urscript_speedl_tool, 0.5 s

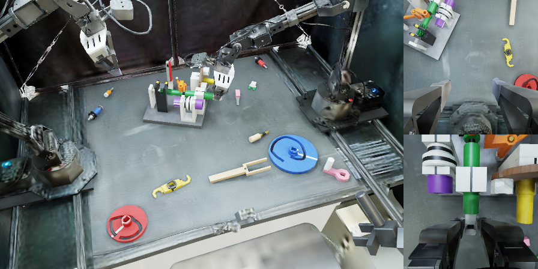R 49 767 873, -25 97 3, 15 1 99, 16. L -221 511 696, 37 92 10, 29 -1 -96, 50. Camera 864, 0 74 67, 100 0 0

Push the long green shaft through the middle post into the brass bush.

speedl(in_tool([0.008, -0.002, 0.006, 0.00, 0.01, 0.02]), a=5) # right
rq_move(255) # right
speedl(in_tool([0.000, 0.000, 0.000, 0.00, 0.00, 0.00]), a=5) # left
rq_move(46) # left
